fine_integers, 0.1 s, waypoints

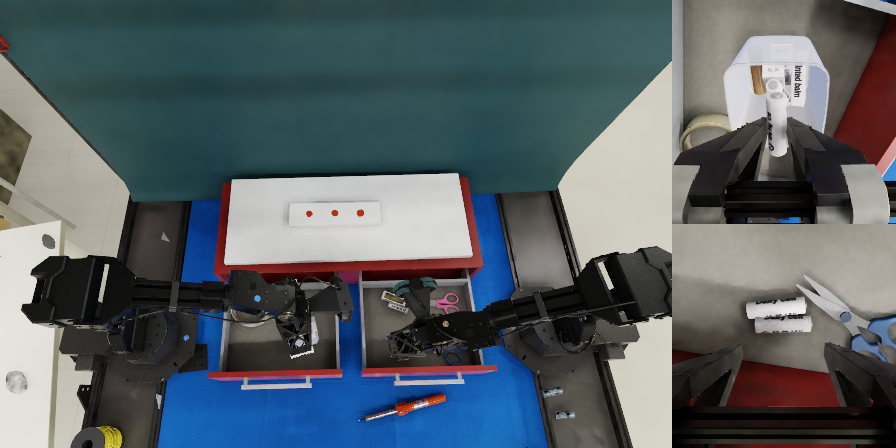R -32 -154 62, 3 0 -100, 20 -98 1, 61. L 6 117 120, 0 0 -100, -97 -25 0, 12. Camera -158 30 1012, 41 0 -91, -2 -100 0
-3235,-15388,6217,31237,3107,507,6074,598,11700,12036,24773,-19281,-28,1211

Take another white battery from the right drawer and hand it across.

-3236,-15291,5509,31300,3110,491,6138,580,11592,11537,24776,-19269,-43,736
